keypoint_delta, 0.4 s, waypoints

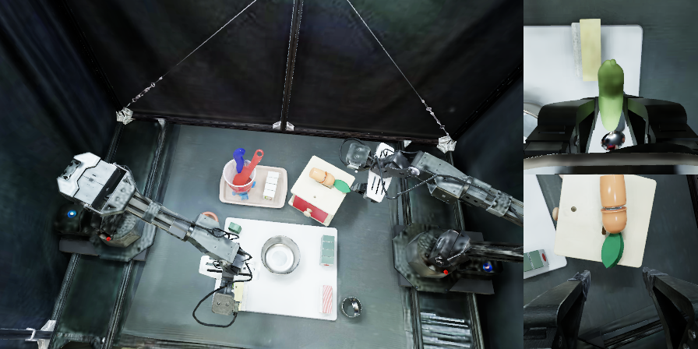R 276 841 400, -35 90 26, 35 -14 93, 52. L -70 957 161, -6 100 -7, -99 -5 11, 19. Camera 1056, 1 90 44, 100 -1 0

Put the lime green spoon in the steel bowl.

R500500500499501496502500504 L555476527514496465491494468
